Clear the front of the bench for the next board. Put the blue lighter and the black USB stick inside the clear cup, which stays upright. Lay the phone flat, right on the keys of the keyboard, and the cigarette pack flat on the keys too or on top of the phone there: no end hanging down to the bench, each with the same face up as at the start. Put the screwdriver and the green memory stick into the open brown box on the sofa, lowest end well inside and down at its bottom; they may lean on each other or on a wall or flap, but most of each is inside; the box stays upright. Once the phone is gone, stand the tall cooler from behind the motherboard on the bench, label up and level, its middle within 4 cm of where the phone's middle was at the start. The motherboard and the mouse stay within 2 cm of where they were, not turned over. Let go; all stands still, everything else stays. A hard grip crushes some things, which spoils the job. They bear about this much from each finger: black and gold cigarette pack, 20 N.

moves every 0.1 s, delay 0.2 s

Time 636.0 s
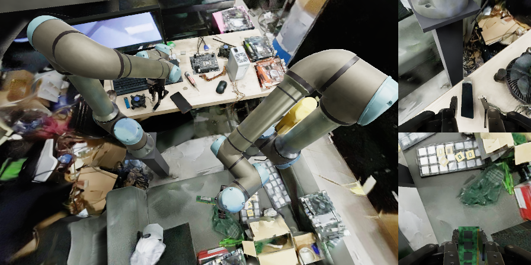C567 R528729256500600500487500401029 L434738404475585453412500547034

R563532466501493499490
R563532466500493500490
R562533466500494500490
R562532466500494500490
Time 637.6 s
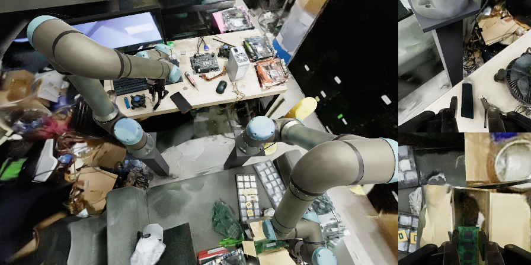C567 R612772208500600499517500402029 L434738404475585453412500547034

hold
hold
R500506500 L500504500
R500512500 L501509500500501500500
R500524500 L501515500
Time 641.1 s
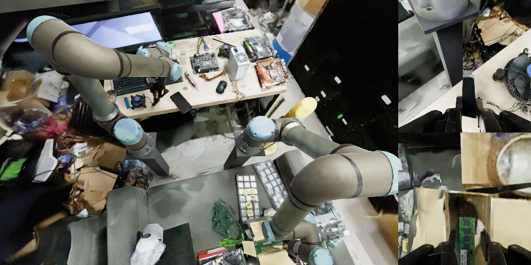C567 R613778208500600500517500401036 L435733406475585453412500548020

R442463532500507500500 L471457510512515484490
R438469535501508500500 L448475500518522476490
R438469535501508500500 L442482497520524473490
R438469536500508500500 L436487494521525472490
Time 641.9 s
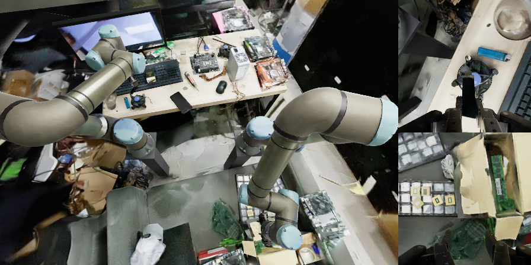C567 R572751231500600500499500400050 L407708409508599491445512583020

R461480522500505500500 L463491496512515484490
R456478526500505500500 L461490497513517483490
R438469536500508500500 L458490497513516482490
R439470536500508500500 L473493498509511487490
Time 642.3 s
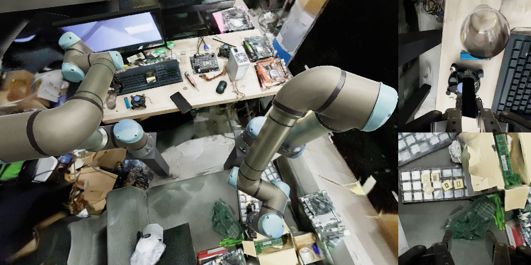C567 R555742240500600500492500400050 L391704407533594504469507595020

R439470536500508500500 L489497499504504495490
R439469536500508500500 L495498500502502498490
R440470540500508500500
R442472543500508500500
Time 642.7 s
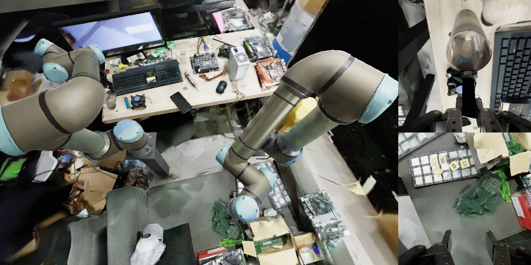C567 R533731253500600500482500402050 L381702406548588509482500598020

R446475549500508500500
R449476552500509500500
R454479558500509500500
R457481561500509500500
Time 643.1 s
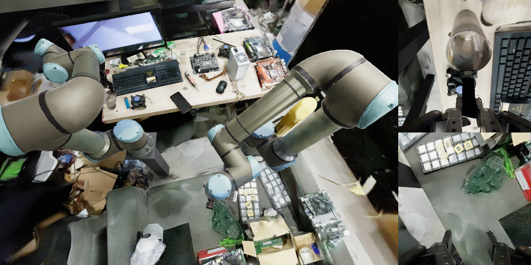C567 R512721269500600500472500404050 L381702406548588509482500598020

R463484566500508500500
R467486569500508500500
R474490572500508500500
R477493573500509500500
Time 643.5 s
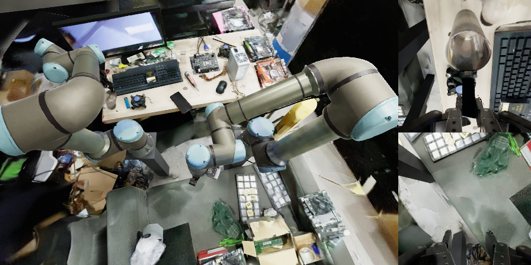C567 R497714292500600500461500408050 L381702407548588509482500598020

R482495574500508500500
R484497575500508500500
R488497576500508500500
R490498577500508500500
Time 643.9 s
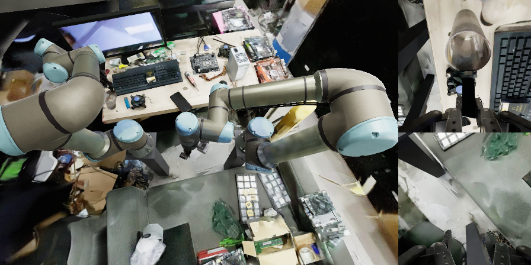C567 R489712319500600500451500413050 L381702407548588509482500598020

R495498577500508500500
R499499577500508500500
R505499577500508500500
R509499576500508500500
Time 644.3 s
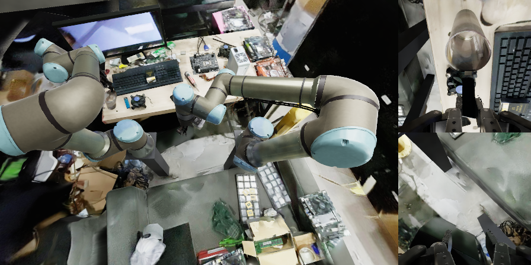C567 R486711347500600500443500418050 L381702407548588509482500598020

R516500575500508500500
R520500574500508500500
R524501574500508500500
R524502573500508500500
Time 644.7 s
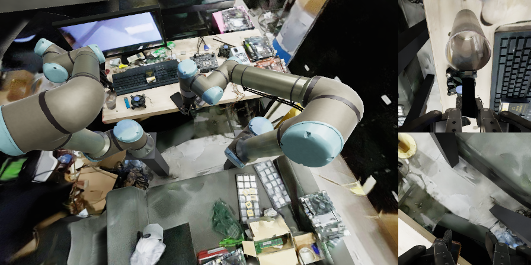C567 R490711375500600500435500424050 L381702407548588509482500598020

R520505574500508500500
R515507575500508500500
R504510576500509500500
R496513575499509500500
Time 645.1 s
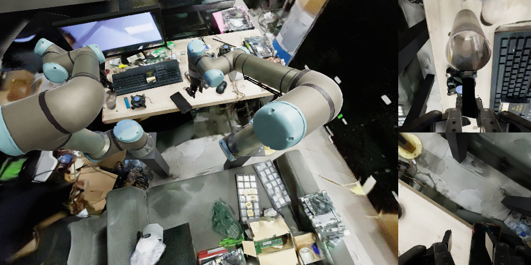C567 R498712402500600500427500432050 L381702407548588509482500598020

R484516573499509500500
R478519570500508500500
R472523567500508500500
R472526566500508500500
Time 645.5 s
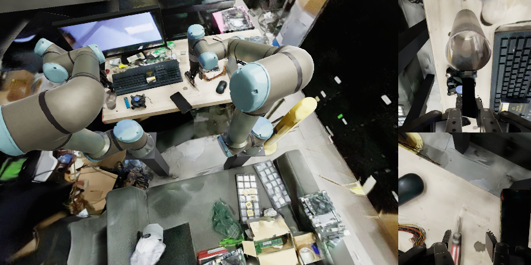C567 R495716430500600500420500440050 L381702407548588509482500598020

R479535550500506500500
R486542533500504500500
R494537513
R497526506
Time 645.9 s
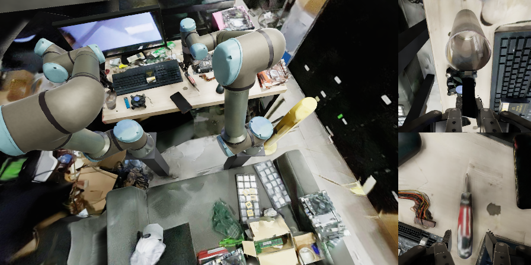C567 R486727451500600500415500447050 L381702407548588509482500598020

R500512500
R501507499
hold
hold
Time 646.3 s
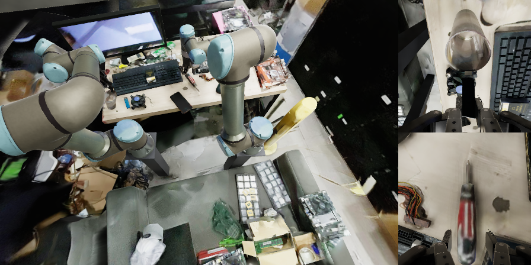C567 R485735454500600500414500448050 L381702407548588509482500598020

R500507501 L497507500
R500513503 L495513500500499500490
R500521503 L488526498
R500525501 L484533497
R500522499 L481539496
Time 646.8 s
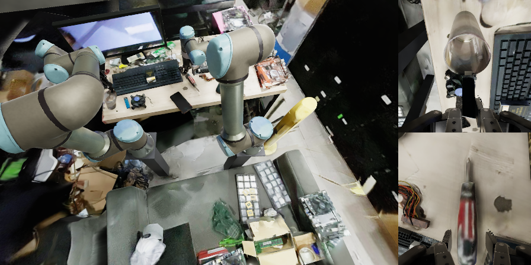C567 R485738455500600500414500448050 L380705407548587509482500598020

R500516499 L481539496
R500507499 L484531495
R500504499 L488523496
R500501499500500500460 L494511498
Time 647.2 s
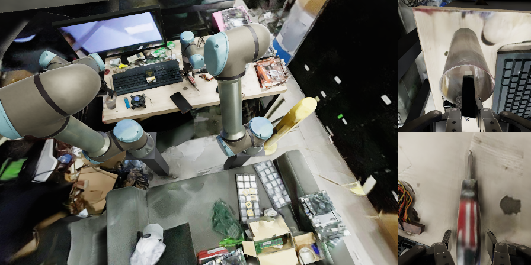C567 R485745455500600500414500448050 L373718406548587509481500598020

R500500499500500500460 L498506499
R500500499500500500460 L500501499500499500514
R500500499500500500468 L500500499500499500510
R500500500500500500471 L500500499500499500510
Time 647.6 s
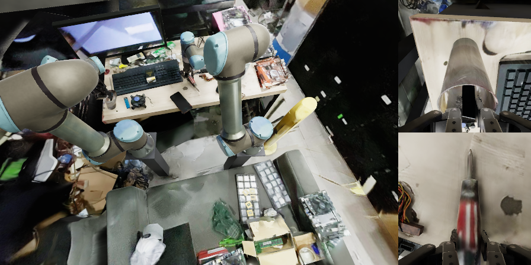C567 R485746455500600500414500448031 L371722405548587509481500598020

R500500500500500500471
R500500500500500500471 L499494499
L497487499
L495468499
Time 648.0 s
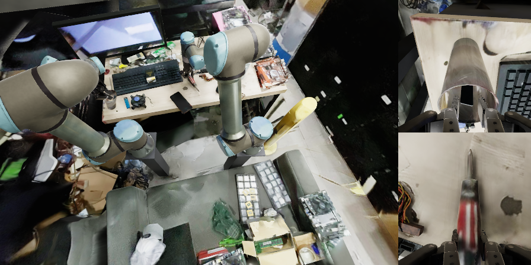C567 R485746455500600500414500448030 L371722405548587509481500598030

L493455500
L496462506491490506505
L500481511481480512505
L506498516473473516505
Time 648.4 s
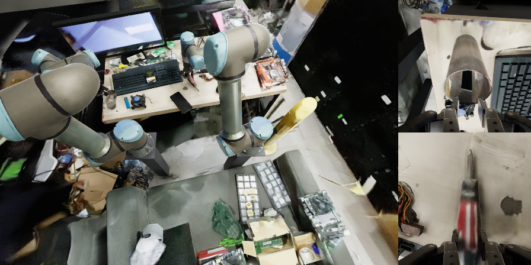C567 R485746455500600500414500448030 L370711405547588509479501598030

L506501517473472516500
L507506516473472516500
L506509515473471516500
L507511515473472516500
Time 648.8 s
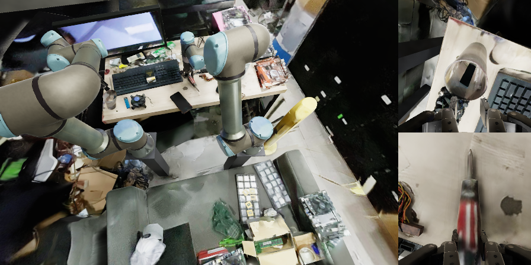C567 R485746455500600500414500448030 L371709410529595492448523582035

L507510515473471516500
L507510515473472516500
L506511514472471516500
L506512514472472516500
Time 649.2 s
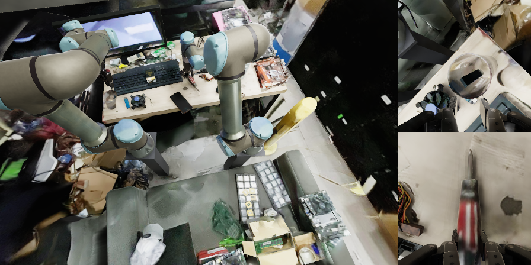C567 R485746455500600500414500448030 L374712415517593468418531547035

L507513513472471516500
L507514512473472516500
L507515511473471516500
L506519509475474515500
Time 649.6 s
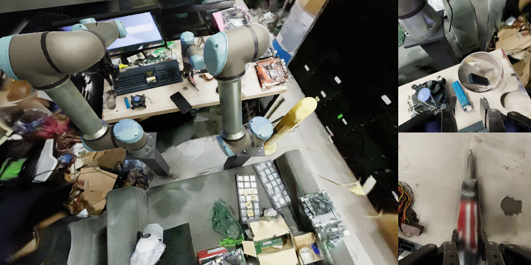C567 R485746455500600500414500448030 L376717420516580442402522504035

L506523507476475514500
L505536500485485508500
L505546494494493504500
L504541492
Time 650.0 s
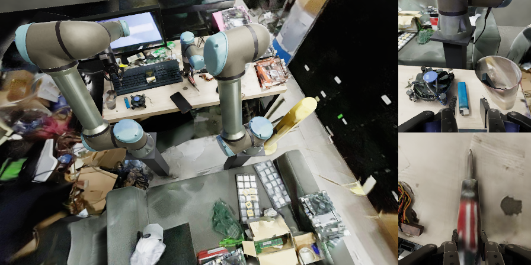C567 R485746455500600500414500448030 L378724423524563426405499469035

L503528494
L502512498
L501506498
hold
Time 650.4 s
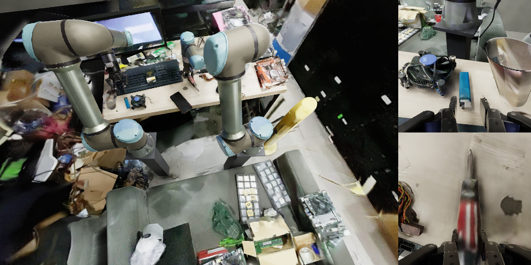C567 R485746455500600500414500448030 L379736421525562426406497466035

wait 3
R500493500 L502503497502501501500
R500486500 L505505494504501502500
R501466498 L507510488505501502500
R501452497 L507513485505500502500
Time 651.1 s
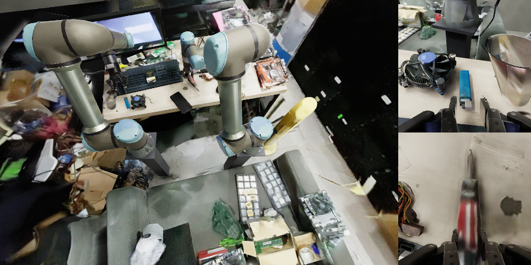C567 R485745454500600500414500448030 L380738420524563426406496466035

R510446477500497500490 L506513485
R518451458500494500490 L505509489
R527461439500492500490 L503506493
R528468435500492500490 L502505494
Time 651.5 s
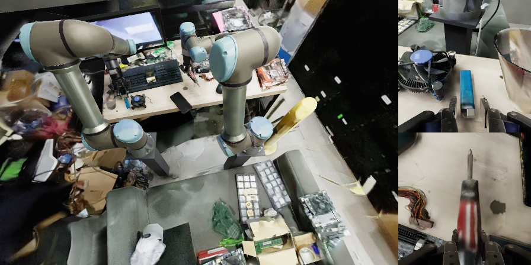C567 R487729450500600500415500447030 L382743415523567429406496466035

R525474430500491500490 L501503497
R521476429500491500490
R511480426500491500490 L500499500500500500465
R503484424500491500490 L500499500500500500465
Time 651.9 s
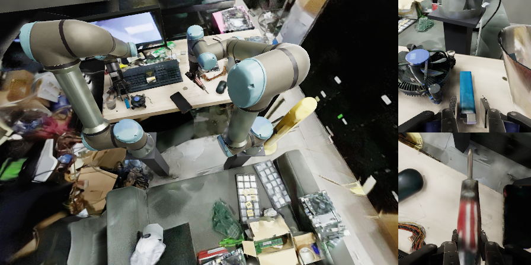C567 R497717425500600500422500438030 L383745413523567429406496466035

R491489423500491500490 L500499500500500500466
R484492424500491500490 L500499501500501500478
R478496424500492500490 L500499500500501500478
R476497425500492500490 L500499500500500500478
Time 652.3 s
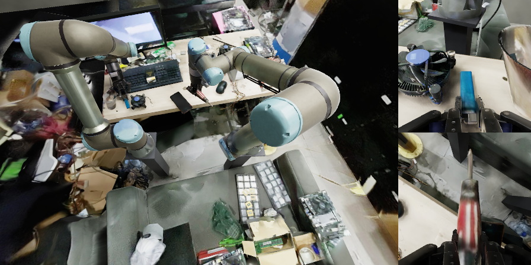C567 R497712398500600500429500429030 L383745413523567429406496466022

R478499424500492500490
R481499424500491500490
R488500422500491500490
R493501422500491500490
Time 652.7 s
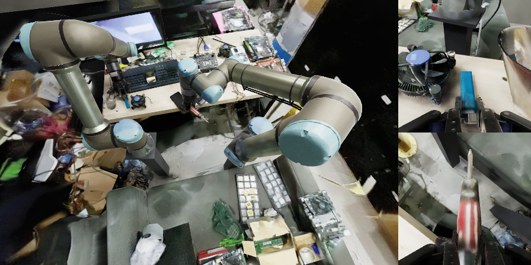C567 R488711370500600500437500422030 L383744413523567429406496466022

R500502421500491500490
R504502421500491500490
R510502422500492500490
R513503422500492500490
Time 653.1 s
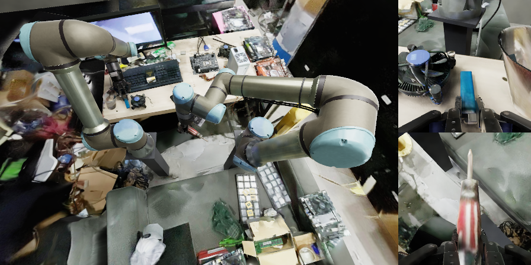C567 R486711341500600500447500415030 L383744413523567429406496466022

R517504423500492500490
R517505423500491500490
R522507425500491500490
R524509426500491500490
